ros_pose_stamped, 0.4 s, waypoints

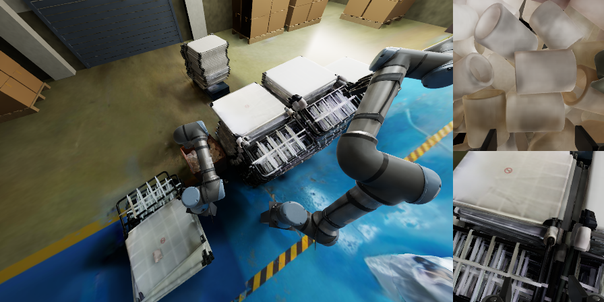R 614 -519 1118, 31 52 -80, 85 -52 0, 60. L 581 452 288, -29 -4 -96, 86 -46 -24, 80. Camera -105 3 1592, 49 14 -86, 15 -99 -7
right_pose: {position: {x: 0.6140, y: -0.5192, z: 1.1177}, orientation: {x: -0.827, y: -0.463, z: -0.278, w: 0.157}}
right_gripper: {position: 0.0602}
left_pose: {position: {x: 0.5806, y: 0.4521, z: 0.2881}, orientation: {x: -0.843, y: -0.518, z: 0.137, w: 0.058}}
left_gripper: {position: 0.0802}

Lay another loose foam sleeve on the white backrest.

right_pose: {position: {x: 0.6140, y: -0.5190, z: 1.1177}, orientation: {x: -0.827, y: -0.463, z: -0.278, w: 0.156}}
right_gripper: {position: 0.0596}
left_pose: {position: {x: 0.5716, y: 0.4511, z: 0.2584}, orientation: {x: -0.843, y: -0.518, z: 0.136, w: 0.058}}
left_gripper: {position: 0.0809}
